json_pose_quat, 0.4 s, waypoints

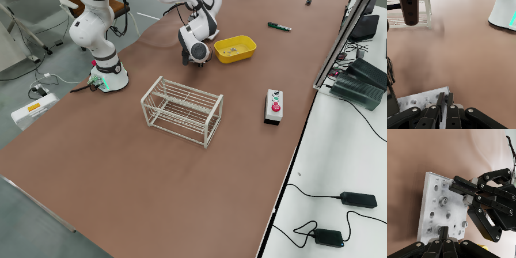R 339 -145 56, -33 69 -64, -28 57 77, 0. L 261 -145 57, -6 -82 -57, -100 7 0, 9. Camera 861 -1133 869, -30 51 -81, 87 50 -1
{"right": {"position": [0.339, -0.145, 0.056], "rotation": [0.095, 0.201, -0.882, -0.415], "gripper": 0.000}, "left": {"position": [0.261, -0.145, 0.057], "rotation": [0.338, 0.604, -0.649, 0.316], "gripper": 0.009}}

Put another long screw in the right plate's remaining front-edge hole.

{"right": {"position": [0.336, -0.148, 0.049], "rotation": [0.094, 0.209, -0.883, -0.411]}, "left": {"position": [0.261, -0.146, 0.057], "rotation": [0.339, 0.603, -0.648, 0.317], "gripper": 0.000}}
